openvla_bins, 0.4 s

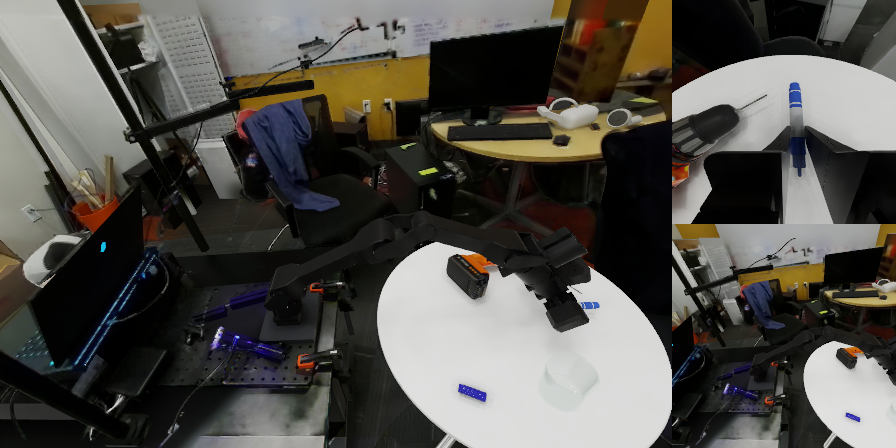R 524 181 702, 75 54 37, -7 63 -77, 12. Camera 706, -16 -77 -62

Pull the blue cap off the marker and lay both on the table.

131 130 134 127 125 126 0
